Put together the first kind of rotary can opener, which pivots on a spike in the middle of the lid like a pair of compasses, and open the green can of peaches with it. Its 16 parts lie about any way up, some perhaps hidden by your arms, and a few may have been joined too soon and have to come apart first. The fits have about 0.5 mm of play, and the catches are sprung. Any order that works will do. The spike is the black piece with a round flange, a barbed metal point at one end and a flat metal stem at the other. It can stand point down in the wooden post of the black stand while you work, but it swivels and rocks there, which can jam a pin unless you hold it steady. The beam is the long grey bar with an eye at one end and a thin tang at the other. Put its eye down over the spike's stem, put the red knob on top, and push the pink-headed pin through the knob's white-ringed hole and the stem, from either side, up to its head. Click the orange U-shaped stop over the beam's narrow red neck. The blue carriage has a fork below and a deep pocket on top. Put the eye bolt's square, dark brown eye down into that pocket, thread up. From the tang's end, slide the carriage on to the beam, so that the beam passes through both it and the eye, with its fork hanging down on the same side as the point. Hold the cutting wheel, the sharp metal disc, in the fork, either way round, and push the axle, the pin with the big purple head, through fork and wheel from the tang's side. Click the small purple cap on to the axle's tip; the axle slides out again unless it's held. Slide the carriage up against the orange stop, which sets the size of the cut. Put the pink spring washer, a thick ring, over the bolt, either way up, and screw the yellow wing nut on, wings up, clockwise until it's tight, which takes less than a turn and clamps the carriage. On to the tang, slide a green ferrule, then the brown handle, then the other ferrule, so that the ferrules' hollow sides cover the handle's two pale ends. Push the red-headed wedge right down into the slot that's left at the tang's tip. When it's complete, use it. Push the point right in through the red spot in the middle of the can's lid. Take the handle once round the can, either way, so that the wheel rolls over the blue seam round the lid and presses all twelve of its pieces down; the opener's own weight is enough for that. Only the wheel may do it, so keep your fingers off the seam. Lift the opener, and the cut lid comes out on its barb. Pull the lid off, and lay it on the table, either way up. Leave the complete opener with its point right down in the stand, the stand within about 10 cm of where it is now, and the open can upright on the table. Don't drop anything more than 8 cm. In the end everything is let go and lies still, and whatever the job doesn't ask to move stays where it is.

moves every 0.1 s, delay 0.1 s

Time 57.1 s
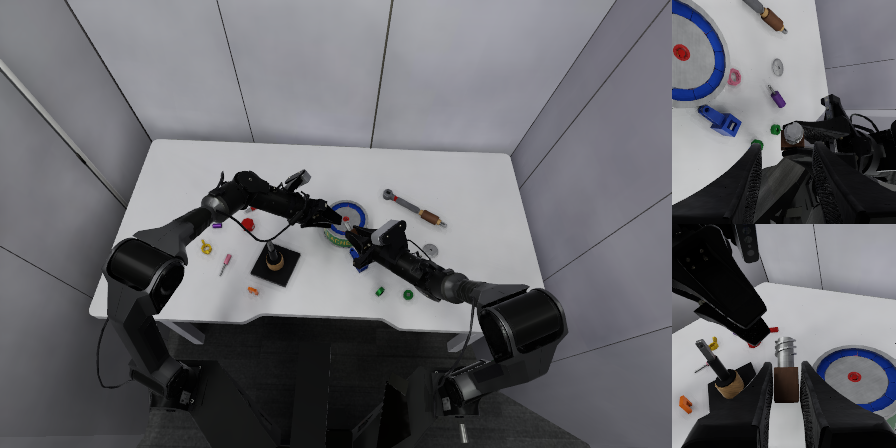C560 R512686354430530565571531563016 L510682355582557496554420475032

L501498500
hold
hold
L506500501
L512502501502500501500
L511503501
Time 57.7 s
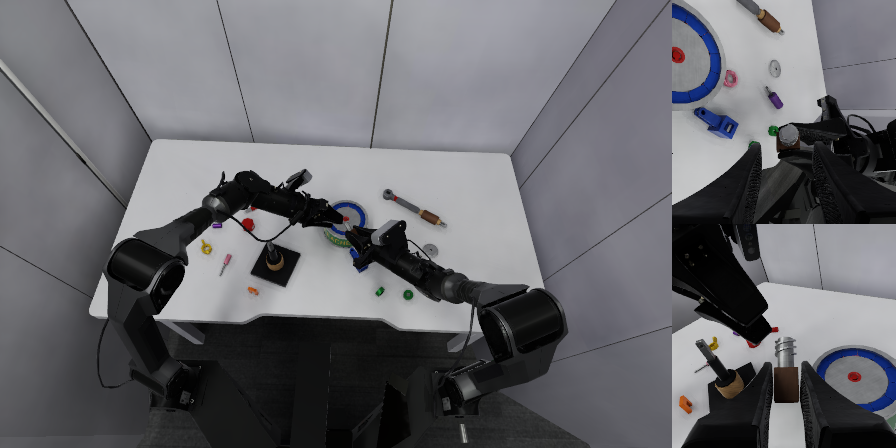C560 R512686354430530565571531563016 L511681355583556497553420474032

L510505501
L508507502
L508508501
L505506501
L505505501
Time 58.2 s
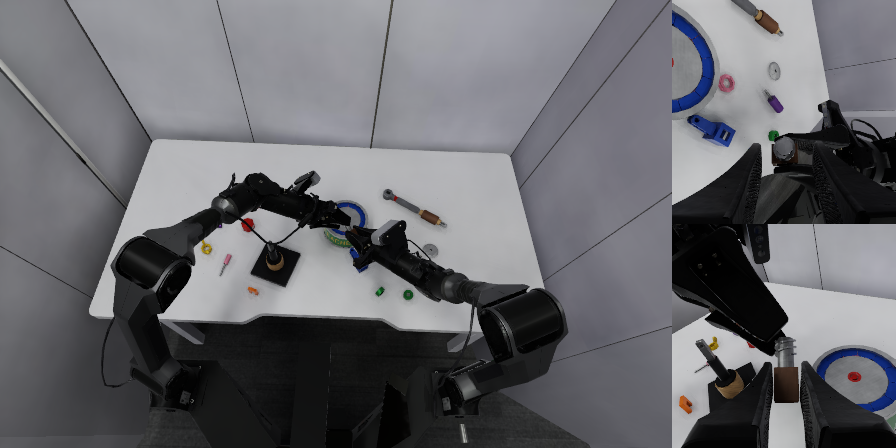C560 R512686354430530565571531563016 L515683355582557497554421472032

L506504501
L508505501
L507505500
L505503500
L502502501
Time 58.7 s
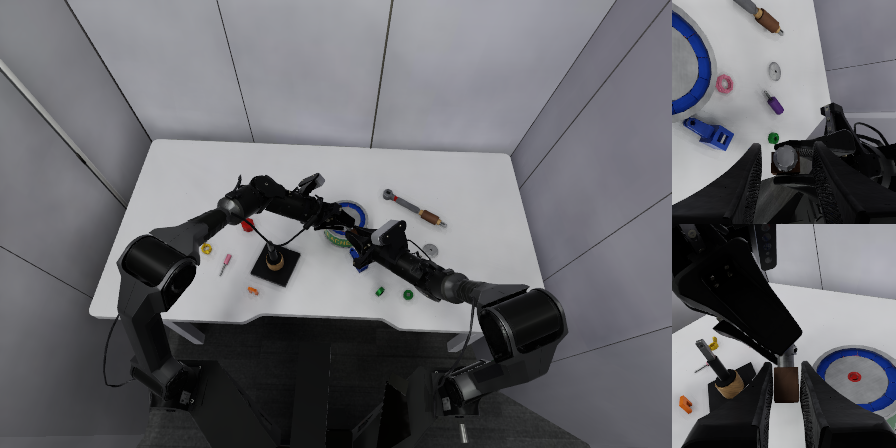C560 R512686354430530565571531563016 L518685355582557497554421473032

hold
hold
L500501501499499500468
L500501501499499500468
L500501501500500500482
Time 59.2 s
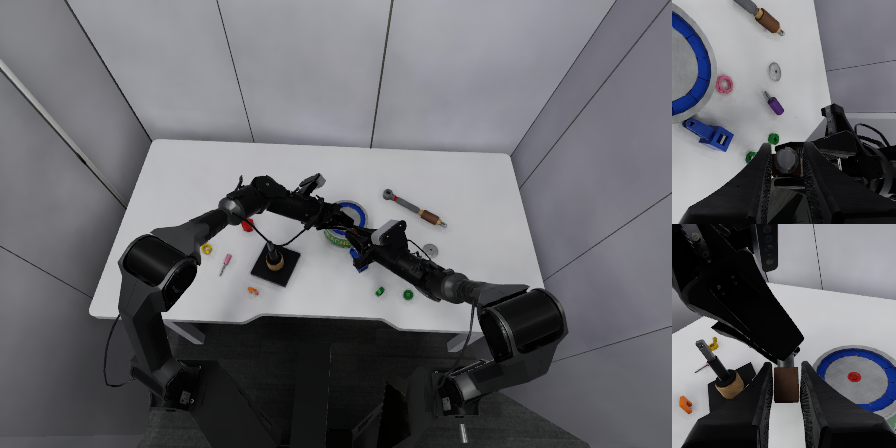C560 R512686354430530565571531563016 L518685355582557497554421473017

L500500500500500500485
L500500500500500500485
L501500500500500500485
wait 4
R500500500500500499523 L494507505501497504490
R500500500500500499523 L487515510503495508490
R500500500500500500518 L473528519507491515490
L460539526510488521490
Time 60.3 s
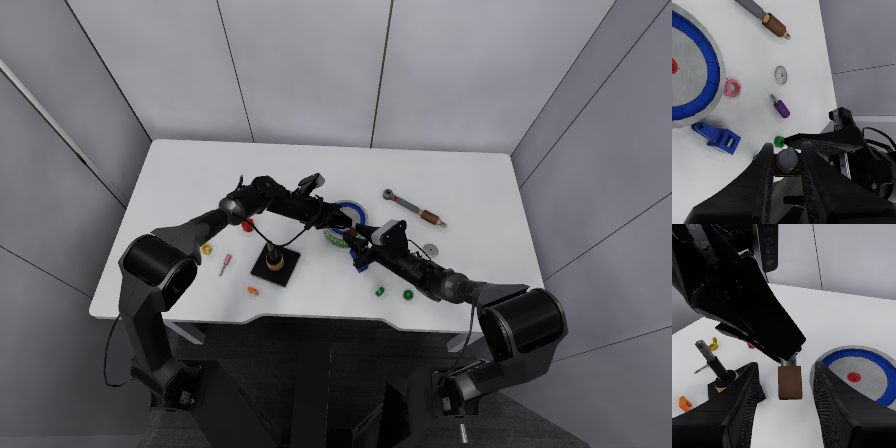C560 R512686354430530565571531563035 L517687357581559499556422472016

R507498495 L448544532513487525490
R514496489 L441543536517487527490
R518493484 L437538538521488527490
R518491483 L436534539523490526490
R511492488 L438528538526493525490
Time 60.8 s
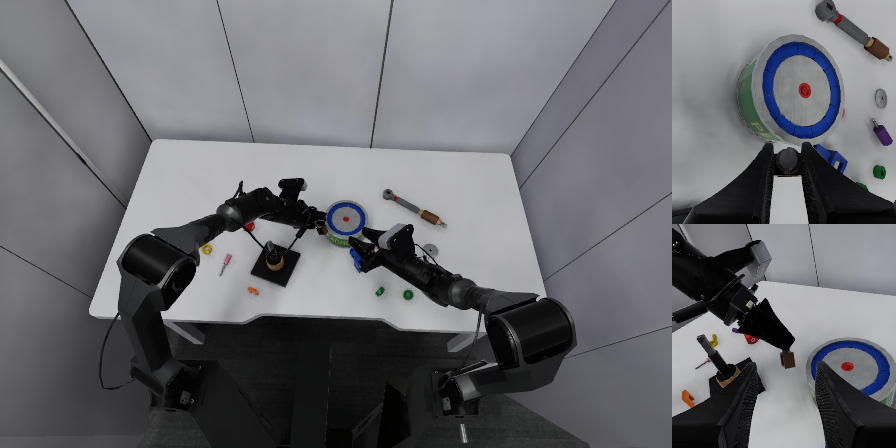C560 R516686351431531565572531562037 L500707369556579523582451470016

R505495494 L442524536527496523490
R501496497 L453521530526500520490
R501495499 L463519525524503517490
R501495499 L475517517519505512490
R500496499 L483515512515506509490
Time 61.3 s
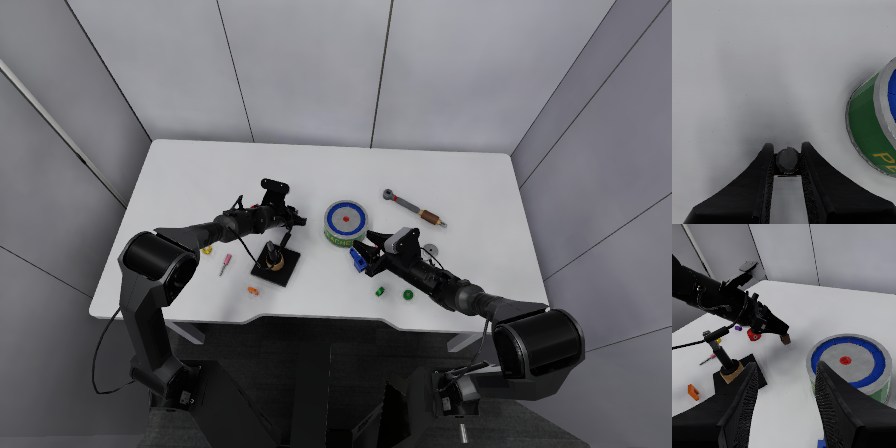C560 R518685348430531565572532562037 L479719384531577555592491461016

R500496499 L490513506509504504490
R500496499 L494513503504502502490
R500496499 L495514501
R500496499 L495514500
R500496499 L495510499
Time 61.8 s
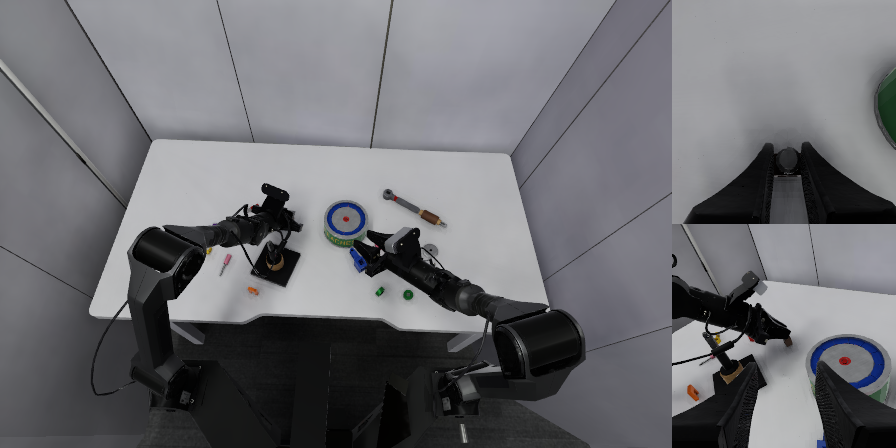C560 R519685348430530565572532562037 L477725386529573562590501456016

R500496499 L494506499
R500496499 L495503499
R500497499 L495503500
L495503499
L495503499
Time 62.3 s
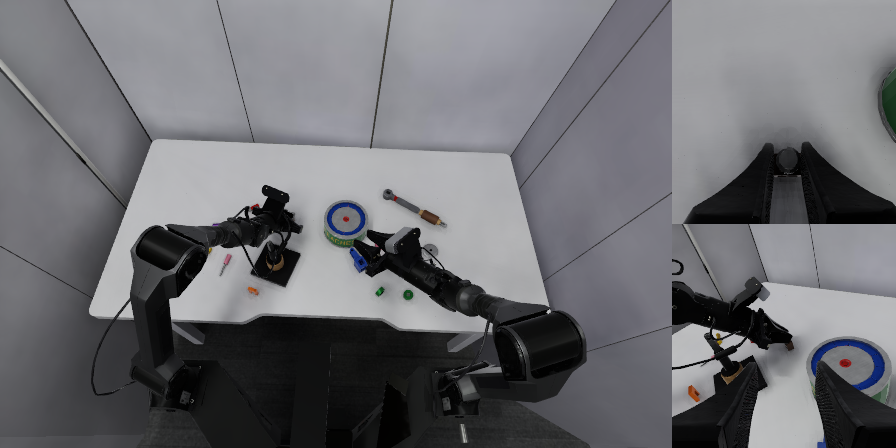C560 R519684348430530565571531563037 L477726386529573562590501456016

L495502500
L495502499
L495502499
L495502499
L495502499
L495502499
L495501500
L497501500
L497501500
L498501500
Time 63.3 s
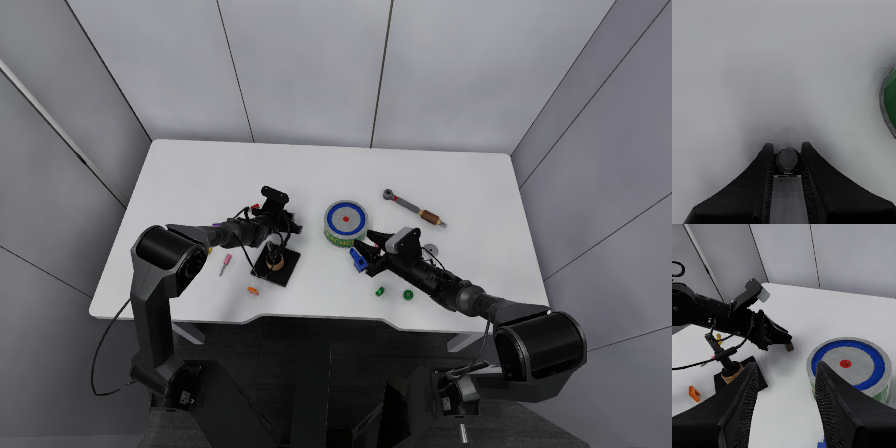C560 R519684348430529565571531563037 L477726386529573562590501456016

L498501499
L498501499
L498501500
L497501500
L497501500
L498501499
L498501499
L498501500
L498501500
R506500513501504496500 L498501500500499500523
R512500525503507492500 L498501500500499500523
R524502546505513485500 L497501500500500500518
R533503561507518480500 L497501499
R543508569505521476500 L495494493
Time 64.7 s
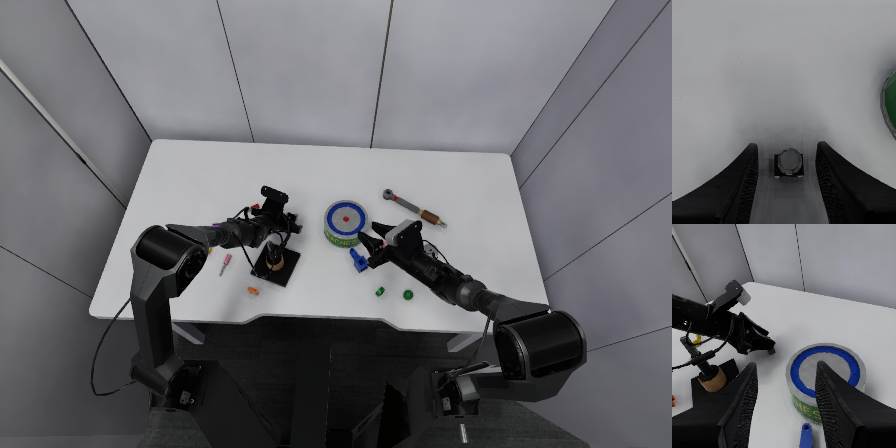C560 R522684356438533571578522559037 L477726386529573562590501456037

R550512570502522474500 L492487486
R555517566498521473500 L490476482
R558521562494521472500 L489469482
R561528556488518472500 L483457478500498499500
R562534550483516472500 L477448475
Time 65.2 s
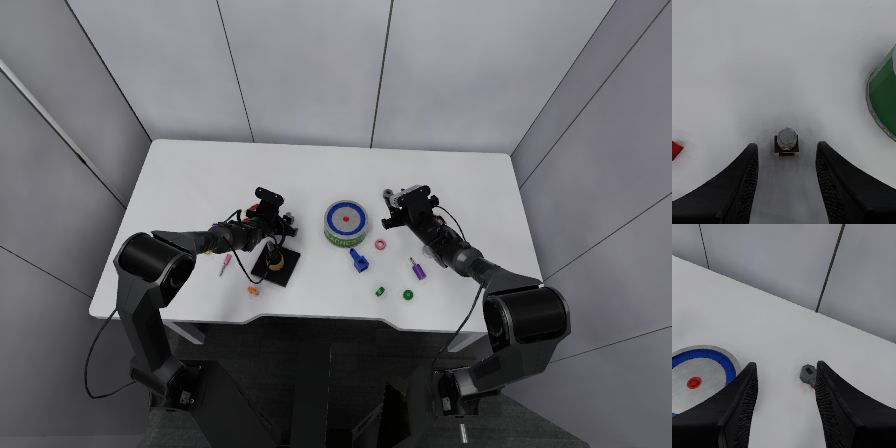C560 R542689383475548584593490534037 L474719380530572562590501456037

R559542541476510474500 L470443469497496500500
R553549533471505476500 L465443464496496500500
R537553522467496484500 L461450456495495501500
R521554513465487492500 L459456450494495502500
R500549506468479502500 L457465445493493502500
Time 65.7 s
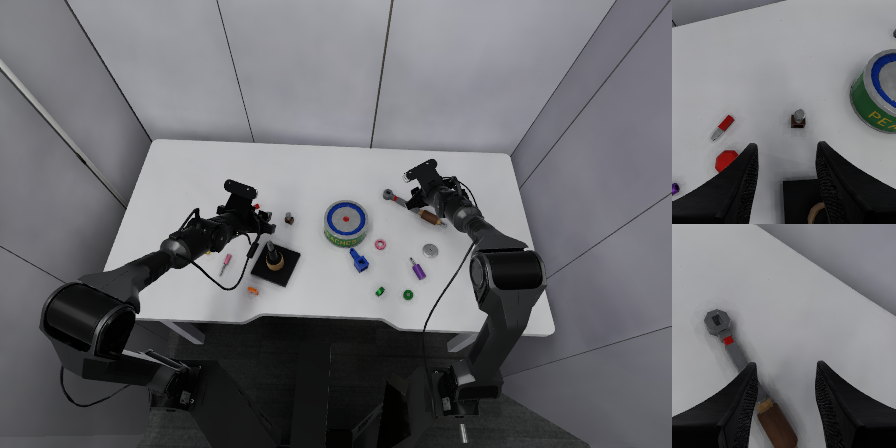C560 R564707400502577564590470533037 L462696368527573562592499461037

R486542503472473508500 L455472441493493503500
R476531502480470512500 L454483437493491503500
R470522501486469516500 L455491434492491504500
R471513500492474515500 L459505439492491504500
R475507500495479514500 L464516443492491504500
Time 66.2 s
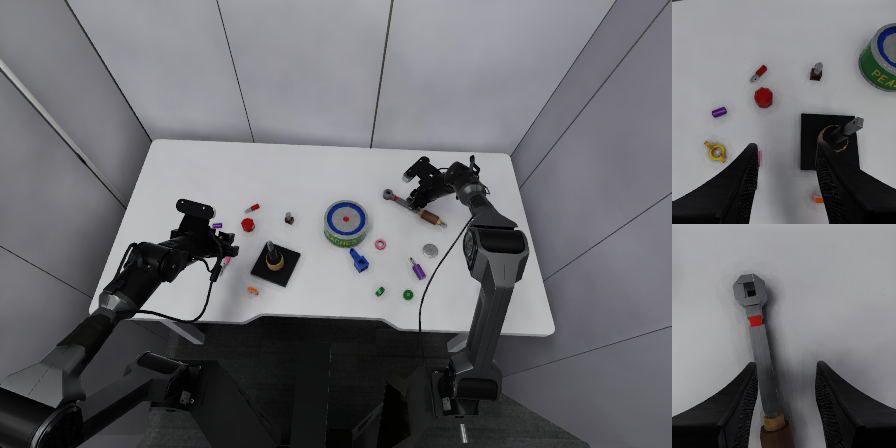C560 R561721402478591536576492565037 L445685348520578560595499469037

R482502499497487509500 L475525460493493503500
R489500498498493505500 L484528475494495502500
R493499497498496503500 L491519488497497501500
R495499498499498502500 L495508495
R495499498499498502500 L498500499
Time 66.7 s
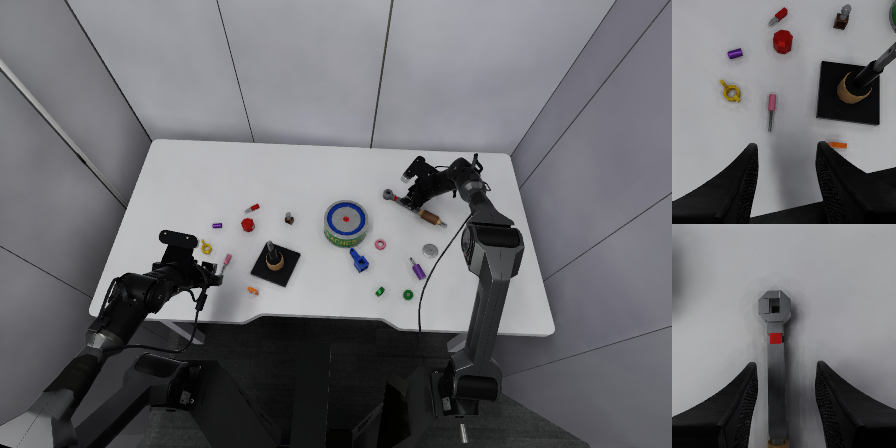C560 R556722402464589529564501576037 L435694332511584553597501477037

R495500498499498502500 L499498500
R495500498499498502500 L499498500
R495500498498498502500 L498499500
R495500498498499502500 L498499500
R495499498 L498499500
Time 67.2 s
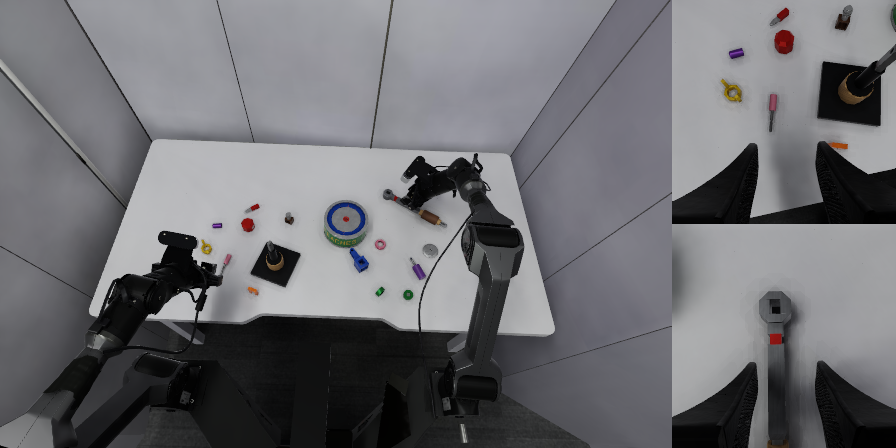C560 R556722402464589529564501577037 L435694332511584553598501478037

R495500497
R495500498
R495500497
R495500497
R495500497
R495500498
R495500498
R496500498
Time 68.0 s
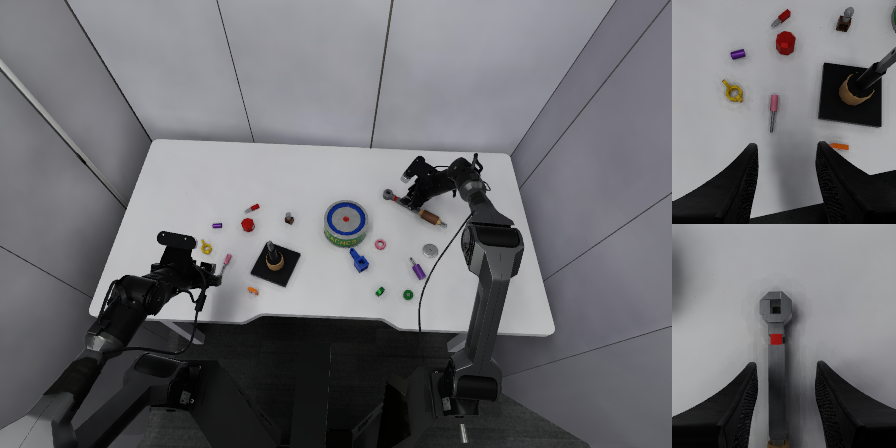C560 R555722402464589529564501577037 L435694332511583554598501479037

R496500498
R496500498
R496500498
R496500498
R496500498
R496500498
R497500499
R498500500
hold
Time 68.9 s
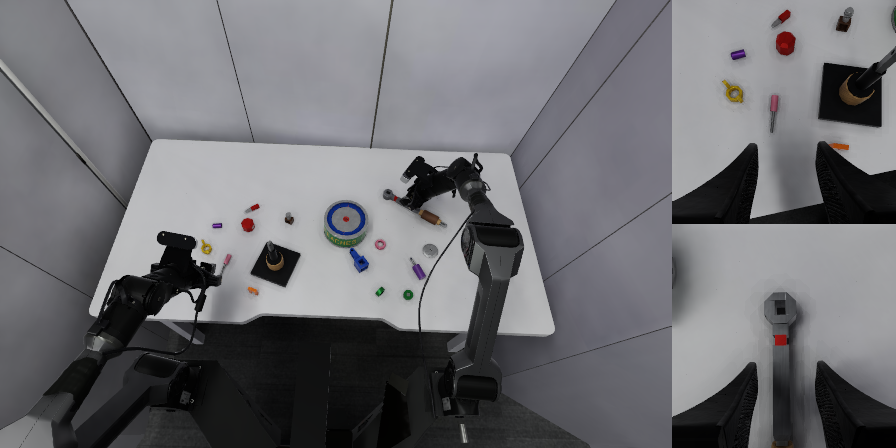C560 R555722402463589528563503577037 L435694332511583554598501478037

hold
hold
R496505499501499500500
R494509497502499500500
R495510497
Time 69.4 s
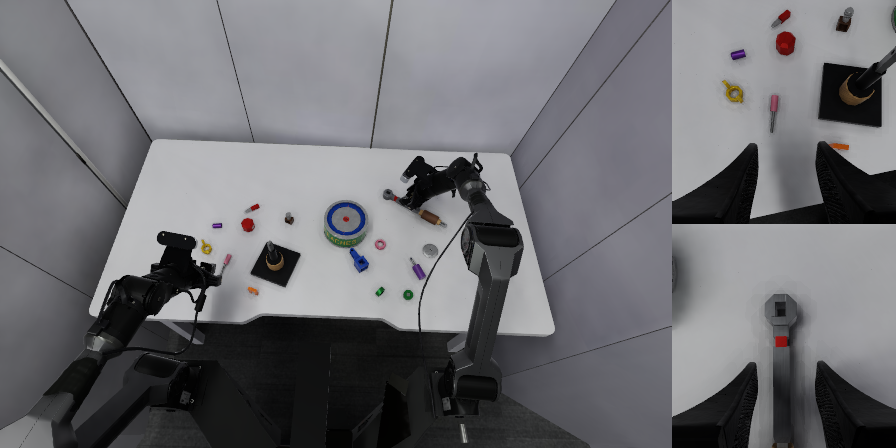C560 R554722402462588527563504577037 L435694332511583554598501478037

R495511499
R496509502
R496510503
R497509502
R497509502
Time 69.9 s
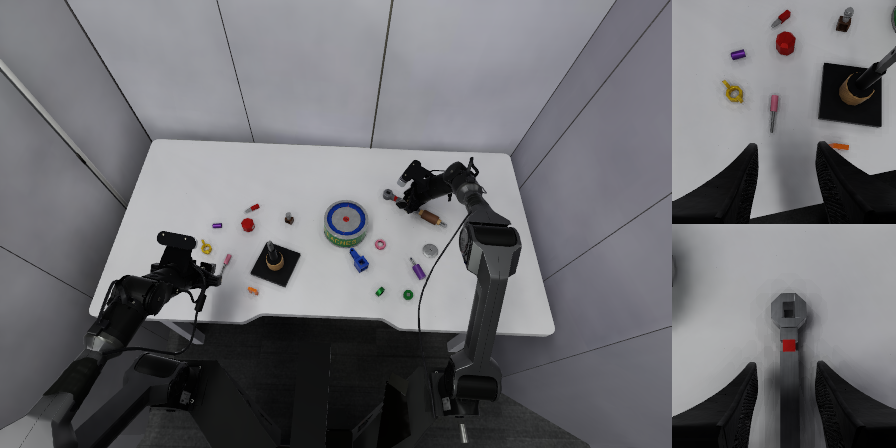C560 R553726401461588527563504578037 L435694332511583554598501478037

R497508503
R496509504
R496508505
R498505505
R499501504
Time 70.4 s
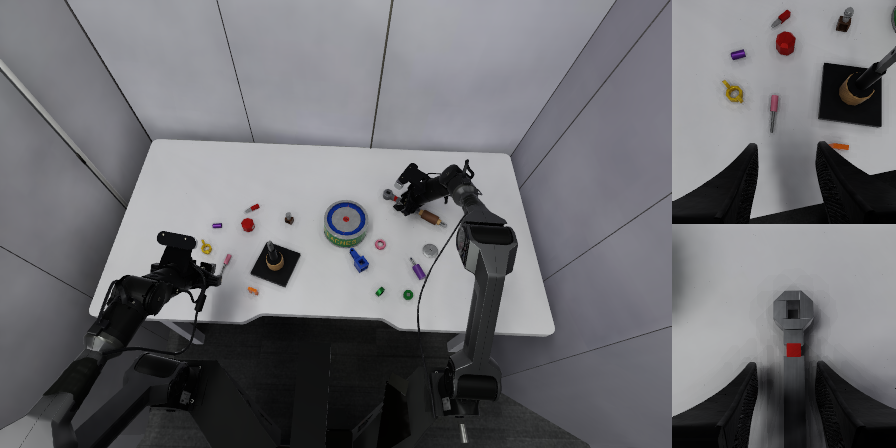C560 R551729401461588526563505578037 L435694332511583554598501478037

R500499504503501499500
R500499504503501499500
R500499503
hold
hold
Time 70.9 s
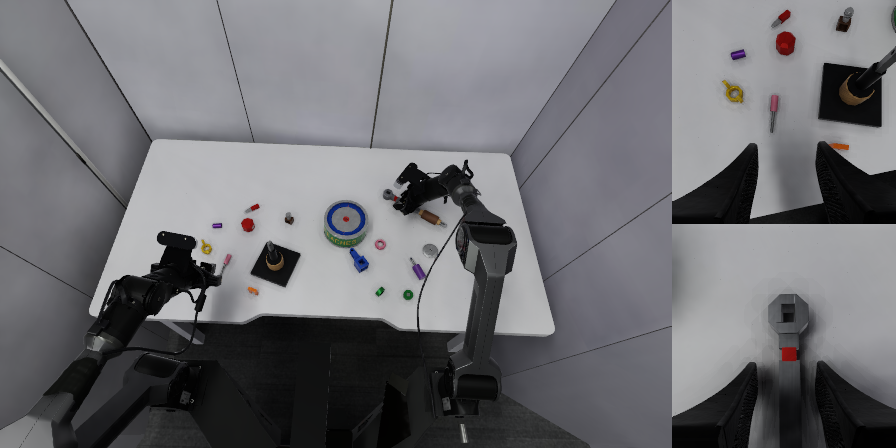C560 R551729402461588528563503577037 L435694332511583554598501478037

R500500500501500499462
R500500500501500499462
R500499501501500499477
R500499500501499499486
R500499500501500499486
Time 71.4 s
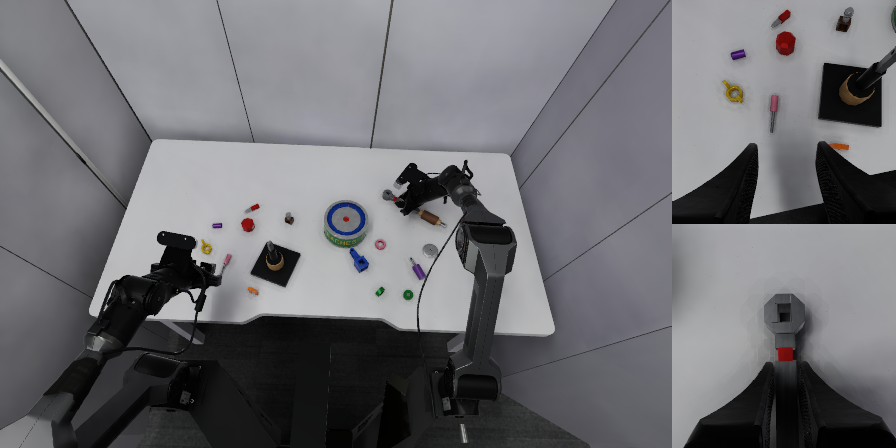C560 R551730402462588528563503577014 L435694332511583554598501478037

R500499500501500499486
hold
hold
hold
hold
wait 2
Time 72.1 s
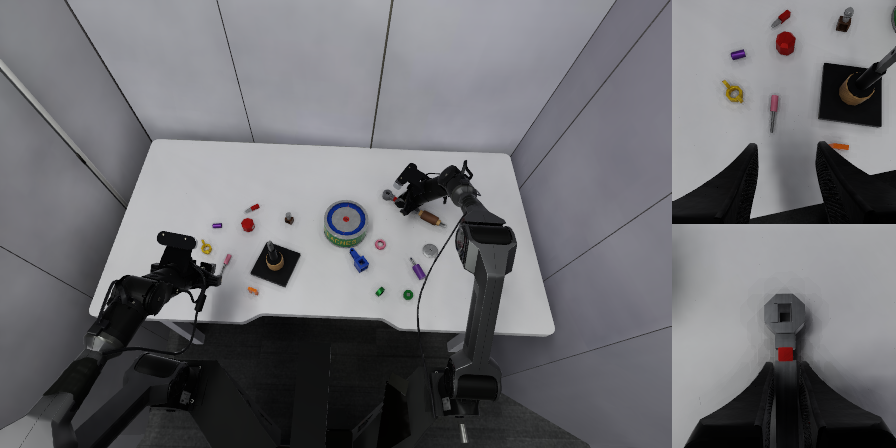C560 R551730402462588529564502577014 L435694332511583554598501478037

hold
R500490500
R500481500
R488471502
R477463504502500501490
R459455503
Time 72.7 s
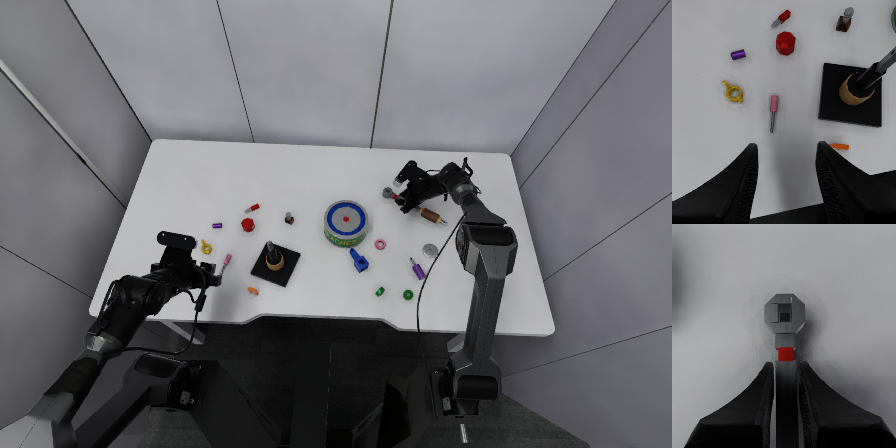C560 R550725402463588529563501577014 L435694332511583554598501478037

R447449500503499501490
R441447494503499501490
R440447488503499501490
R442450481
R444453476502500501490
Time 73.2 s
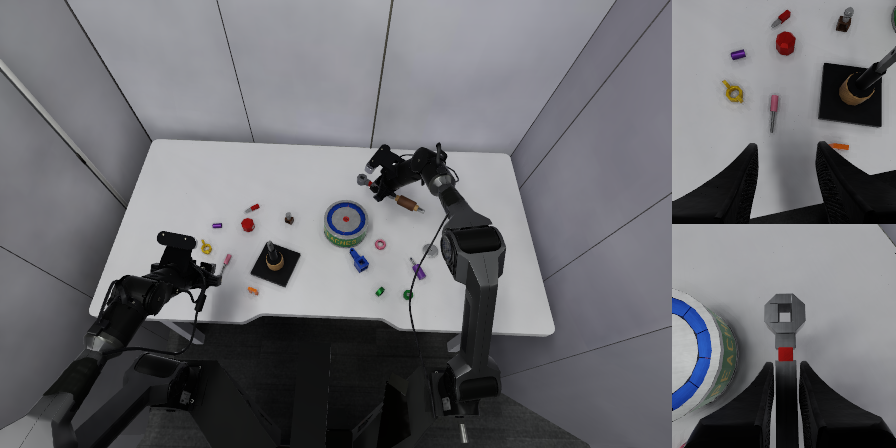C560 R527707400462587531561498579014 L435694332511583554598501478037

R445458468
R446462463501500501490
R448470456
R450475453500500501490
R453481450500499501490
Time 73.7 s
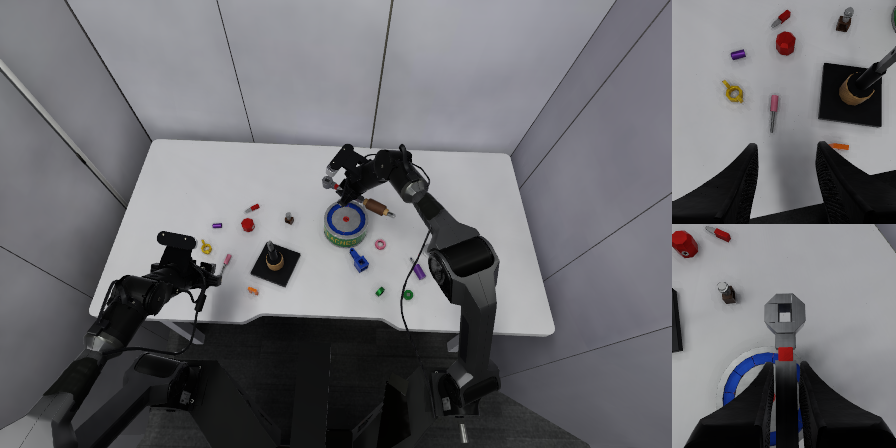C560 R503693385462587531559498581014 L435694332511583554598501478037

R454484449
R455490446501499501490
R456494445501499502490
R458499446501499503490
R459502448500499503490
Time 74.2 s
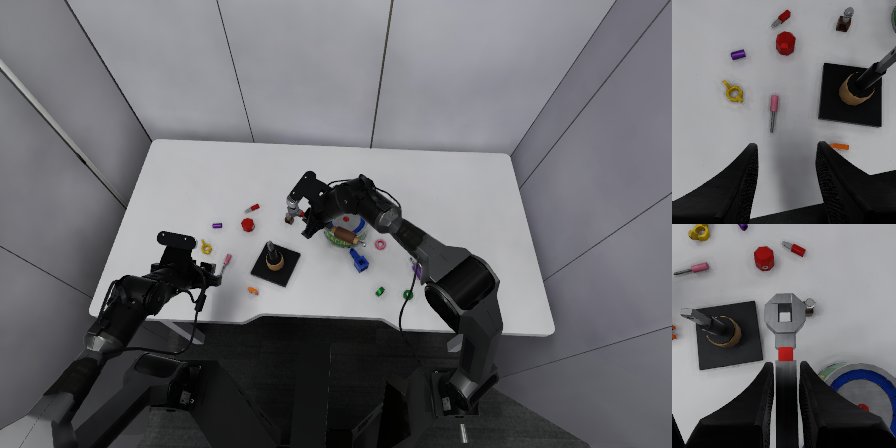C560 R483689360461588528555498583014 L435694332511583554598501478037

R465502457500499503490
R471502465501500503490
R482503480501500503490
R490505493501501503490
R496502502502502503490
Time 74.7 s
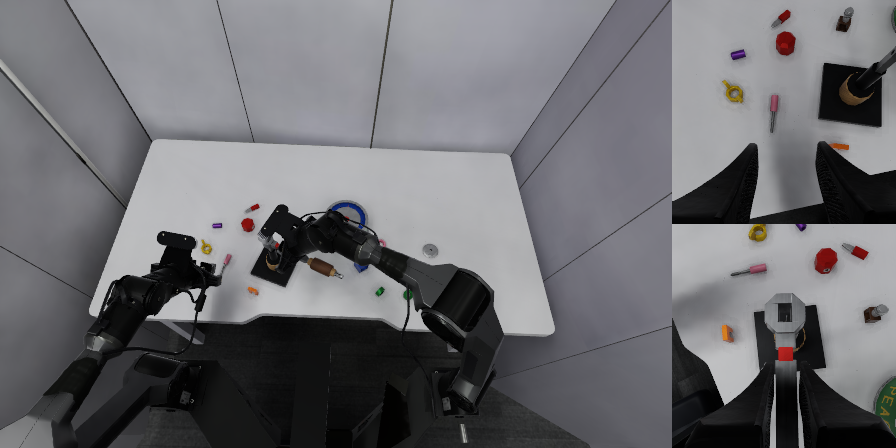C560 R471693343459587525553500585014 L435694332511583554598501478037

R498499504502502502490
R498497505
R498495504
R498495504
R498495504
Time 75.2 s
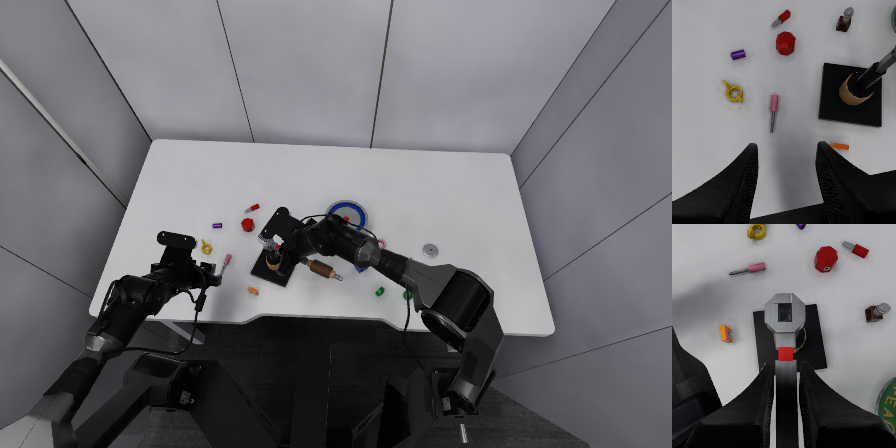C560 R471694343459587526553500585014 L435694332511583554598501478037

R498495504
R498495504
R498495504
R498495504
R498495504
R498495504
R498496503
R498496503
R498497502
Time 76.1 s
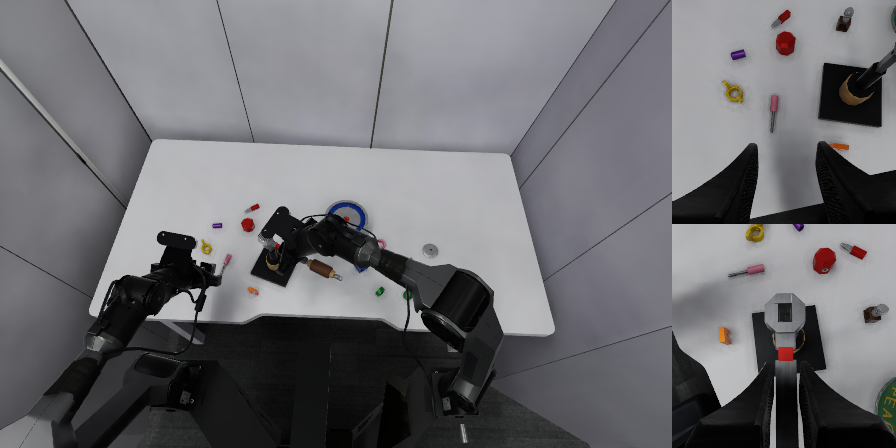C560 R471694343458587527554500584014 L435694332511583554598501478037

R499497502
R499497502
R499497502
R499497501
R499498501
R499498502
R499498502
R499497501
R499497501
R499498502
R499497501
R499497501
R499498501
R499498502
R499497501
R498498500500506501490
R496498499500511501490
R495498498499517502490
R495499498499519502490
R496499498499520502490
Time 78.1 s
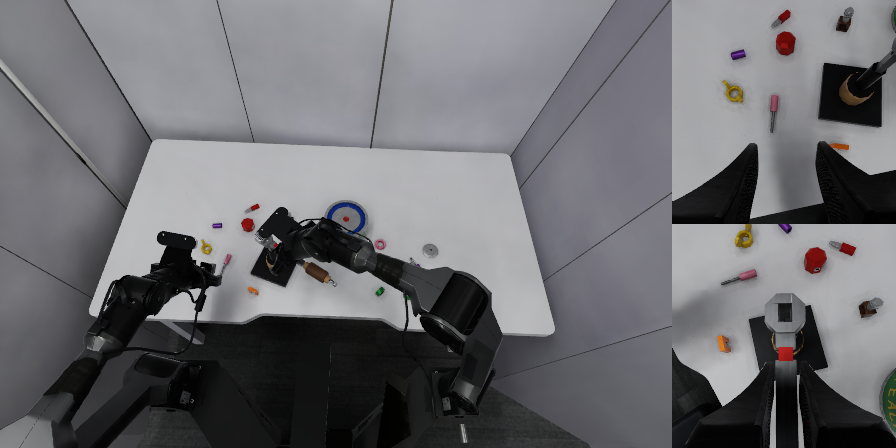C560 R470693343461587532564500577014 L435694332511583554598501478037

R496500498500521502490
R496501498499521501490
R496502498499521500490
R498504499498520499490
R500506499498519498490
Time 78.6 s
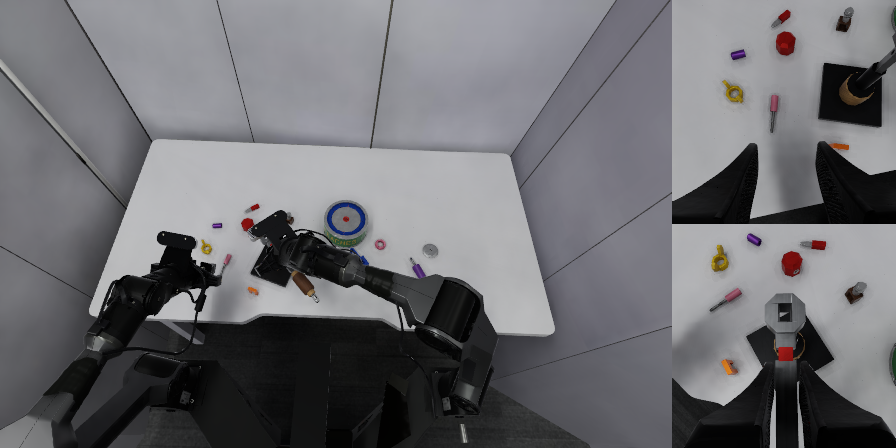C560 R467692342469585542583503556014 L435694332511583554598501478037

R502506500499513498490
R503506500499507498490
R503505501500502497490
R503505501
R503505501500501497490
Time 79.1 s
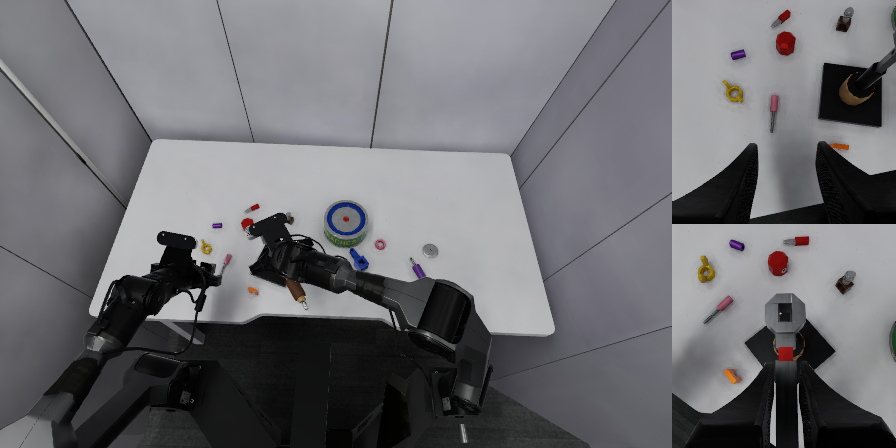C560 R467692342474585545590504544014 L435694332511583554598501478037

R503505501
R503505501
R503505501
R503505501499500497490
R503504500
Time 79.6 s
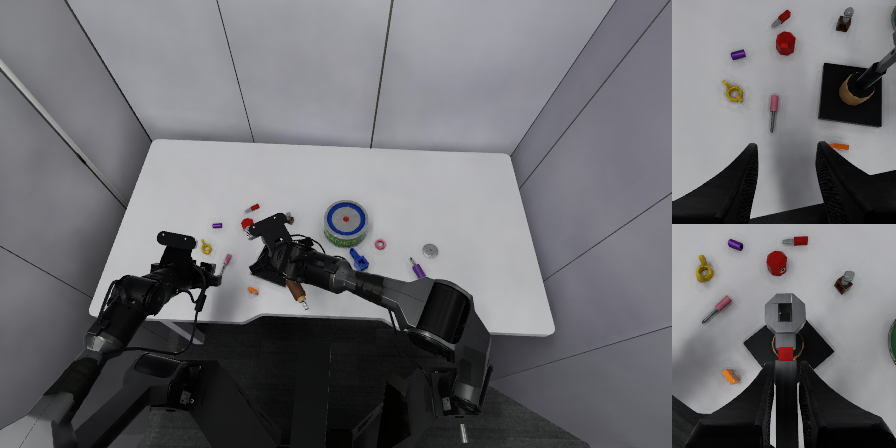C560 R467693342475586545590503544014 L435694332511583554598501478037

R502502500
hold
hold
hold
hold
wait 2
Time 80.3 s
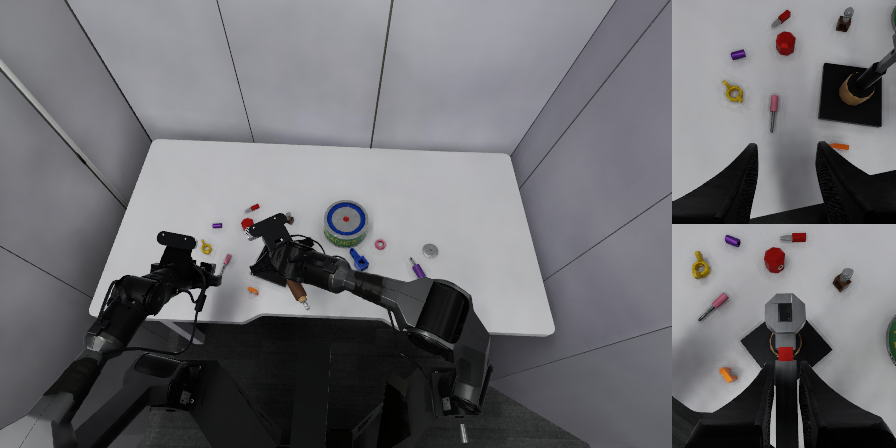C560 R467693342476586545590502544014 L435694332511583554598501478037

hold
hold
hold
R498501499500504500490
R497502498500507499490
R498502499500507499490
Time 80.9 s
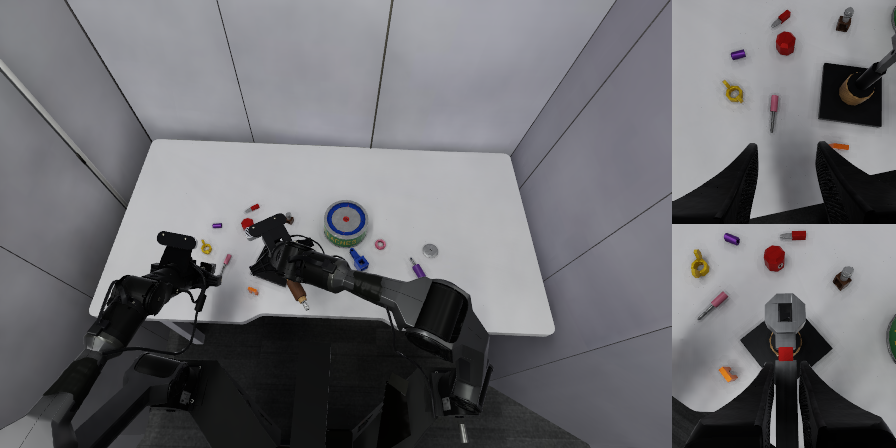C560 R467694342477587545590502543014 L435694332511583554598501478037

R499501499501504500490
R501500501
hold
hold
hold
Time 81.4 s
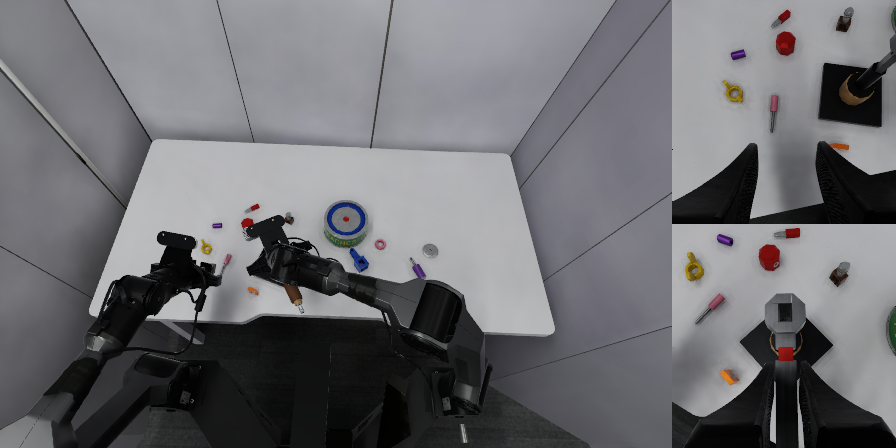C560 R467694342479587546592502538014 L435694332511583554598501478037

hold
hold
hold
hold
R499498499
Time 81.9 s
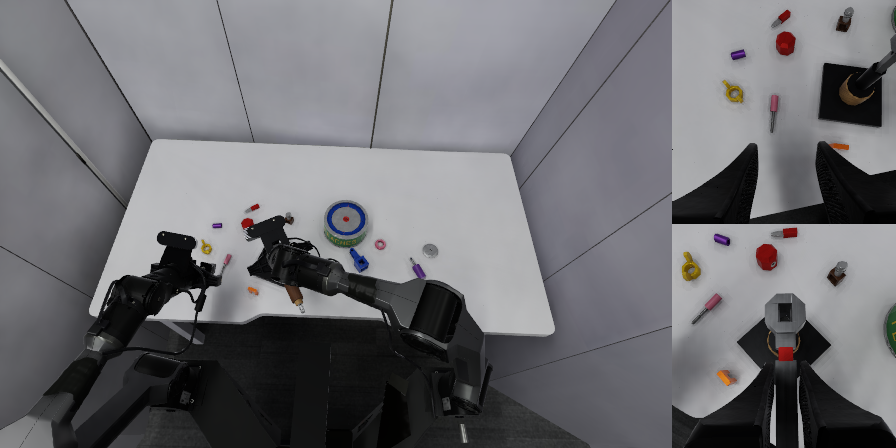C560 R467695342480587546593501538014 L435694332511583554598501478037

R499498499
R499498500
R499498500
R499498500
R499498499
R499498499
R499499499
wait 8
R500501500
R500503500
R500504500
R500505499
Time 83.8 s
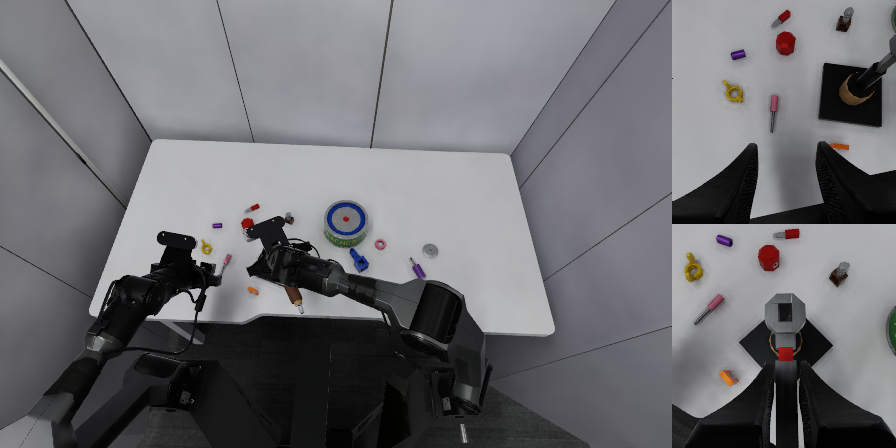C560 R467695342479586546592502538014 L435694332511583554598501478037

R500506499
R500506499
R500505500
R500505499
R501505499
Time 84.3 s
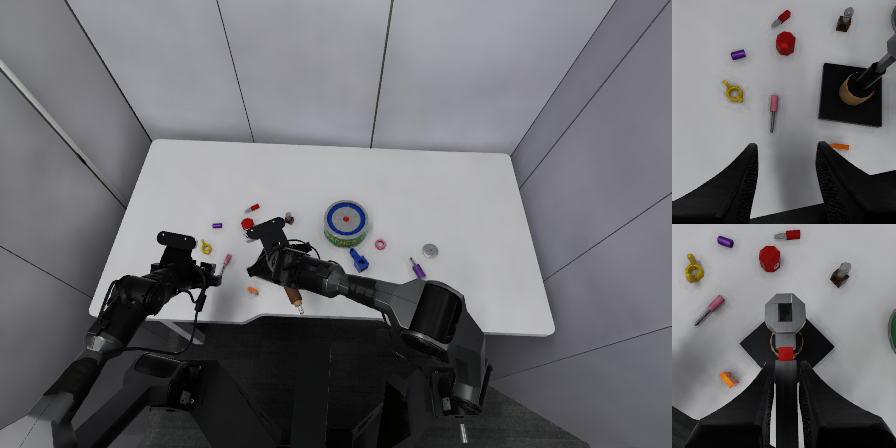C560 R467695342479586547592502538014 L435694332511583554598501478037

R501505499
R501505499
R501505499
R501505500
R501504500
R501504499
R501504499
R501504500
R501504500
R501504499
R501504499
R501504500
R501504500
R501504499
R501504499
R501504499
R501504499
R501504499
R501504500
R501504500
R501504500
R501504500
R501501500
R501499500
R501496500
R501494500
R501494500
R501495500
R500495500
R500495501
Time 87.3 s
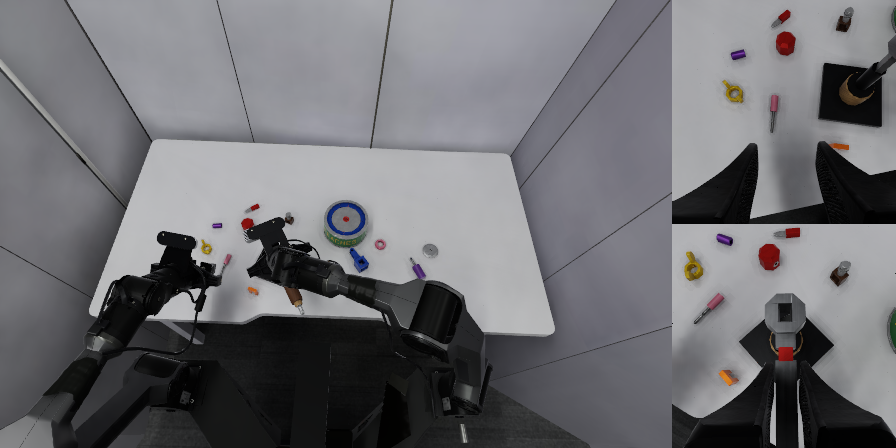C560 R467695342479586546592502538014 L435694332511583554598501478037

R500495501
R500495501
R500495501
R500495501
R500496501
R500497501
R500498501
R500498501
